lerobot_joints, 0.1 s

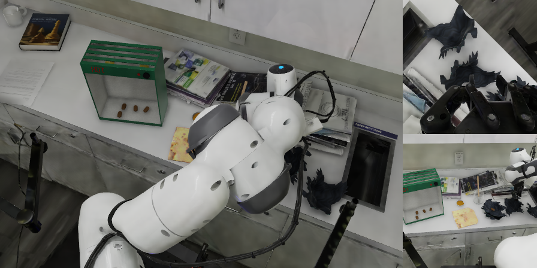R joints -47 47 39 -98 -56 124 -30, 625 -203 170, -6 -26 -96, -76 64 -12, 46. Camera -135 -285 1227, 52 28 -80, 47 -88 0
{"j1.pos": -47.0, "j2.pos": 47.4, "j3.pos": 39.0, "j4.pos": -98.1, "j5.pos": -55.8, "j6.pos": 124.4, "j7.pos": -30.0, "grip.pos": 52}

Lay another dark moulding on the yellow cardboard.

{"j1.pos": -37.2, "j2.pos": 58.3, "j3.pos": 32.3, "j4.pos": -79.5, "j5.pos": -52.0, "j6.pos": 111.1, "j7.pos": -21.2, "grip.pos": 64}
